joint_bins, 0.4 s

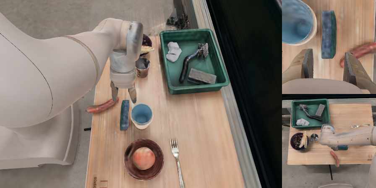R joints 7 35 51 105 -37 71 -10, 460 -14 92, -2 -27 -96, -100 6 0, 65. Camera 502 -329 754, 4 45 -89, 100 -7 0

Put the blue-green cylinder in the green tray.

128 138 125 131 117 120 133 104
